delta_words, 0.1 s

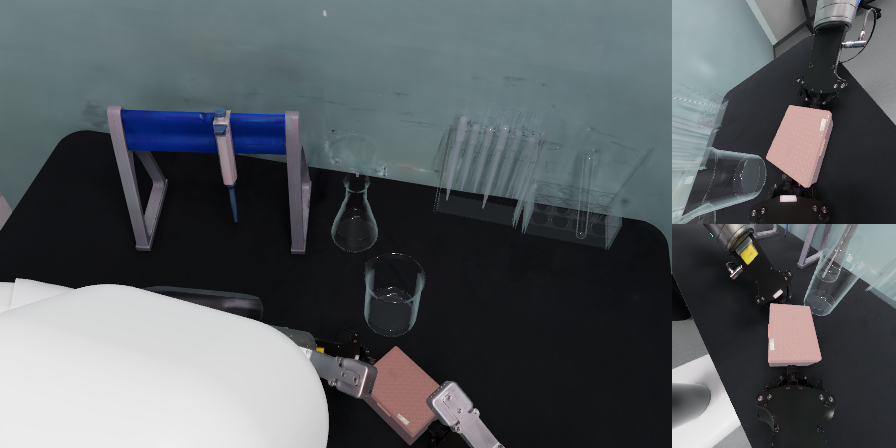R 151 959 359, -40 65 64, 76 -16 63, 0. L 54 954 464, 73 66 19, -26 52 -82, 0. Camera 983, 0 79 61, 100 0 0

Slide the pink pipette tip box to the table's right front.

R right 0 L left 2 down 3 near 1 tipaway 0
